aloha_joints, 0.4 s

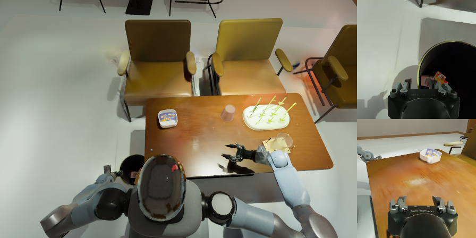R joints -157 15 107 105 57 7 -60, 341 -313 692, 31 79 -53, 93 -37 0, 67. L joints 86 -37 -10 -91 -72 17 -18, 280 416 269, 43 1 -90, 19 -98 8, 44. Camera -80 -41 1778, 50 1 -87, 5 -100 2
[1.509, -0.639, -0.176, -1.585, -1.258, 0.289, -0.306, 0.42, -2.740, 0.255, 1.863, 1.826, 0.998, 0.123, -1.040, 0.65]

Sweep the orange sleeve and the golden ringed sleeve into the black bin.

[1.593, -0.586, -0.225, -1.670, -1.298, 0.272, -0.332, 0.44, -2.740, 0.255, 1.863, 1.826, 0.998, 0.123, -1.040, 0.64]
